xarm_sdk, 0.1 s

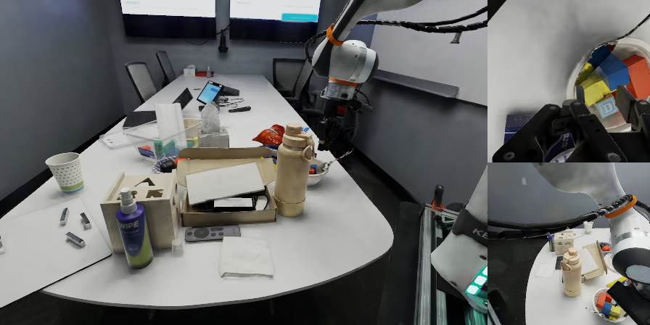R 411 -265 119, 3 26 -97, 13 96 26, 38. Camera 180 551 447, 52 -73 -44, -81 -59 2
arm.set_servo_cartesian([411.0, -264.9, 119.4, 165.0, -0.4, 172.4])
arm.set_gripper_position(366)

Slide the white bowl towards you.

arm.set_servo_cartesian([429.9, -290.1, 93.8, 164.9, 0.0, 171.5])
arm.set_gripper_position(372)
